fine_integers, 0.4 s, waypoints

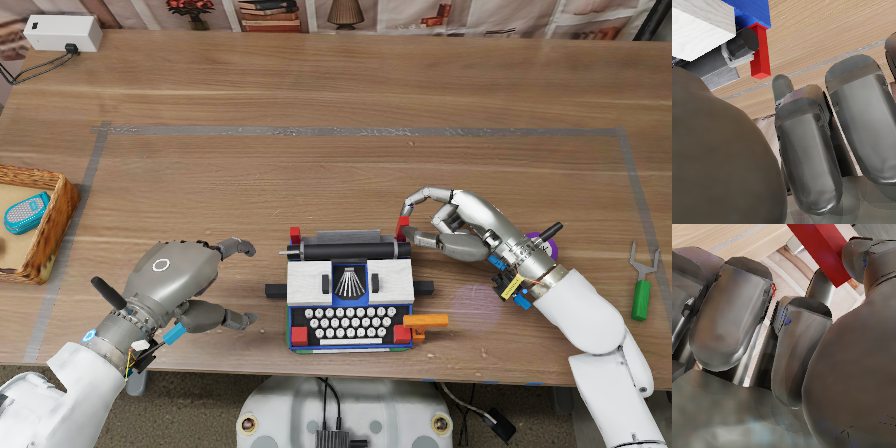R 499 -82 133, 1 91 -41, -100 2 3, 10, tips -56 -153 227, -56 -172 228, -30 -138 134, -6 -138 134, 8 -149 123. L 394 152 136, 14 -31 -94, 99 11 12, 78, tips -77 121 222, -79 216 222, -35 150 122, -17 156 123, 5 158 114. Camera 182 13 778, 44 1 -90, 1 -100 -1
49893,-8224,13318,-14896,15439,9891,1011,-5611,-15332,22663,-5582,-17226,22800,-3003,-13824,13357,-611,-13808,13449,801,-14913,12302,39428,15183,13598,18986,20744,-1938,7845,-7747,12060,22164,-7854,21589,22214,-3515,15022,12230,-1660,15571,12268,477,15838,11399

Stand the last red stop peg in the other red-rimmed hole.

49883,-8281,12588,-14899,15502,9721,0,-5614,-15327,22666,-5581,-17222,22798,-3004,-13827,13353,-612,-13808,13449,801,-14914,12302,39423,15191,13575,18996,20742,-1938,8024,-7742,12104,22170,-7847,21574,22217,-3516,15024,12226,-1660,15571,12268,475,15844,11393
